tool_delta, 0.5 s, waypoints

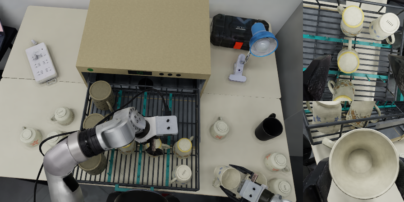R 235 797 91, -69 47 55, 48 -27 83, 66. L 25 709 183, 49 87 -6, 3 -9 -100, 71. Camera 958, 0 92 40, 100 0 0

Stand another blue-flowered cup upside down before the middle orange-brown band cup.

R628509485488559459484 L568533423459560517501
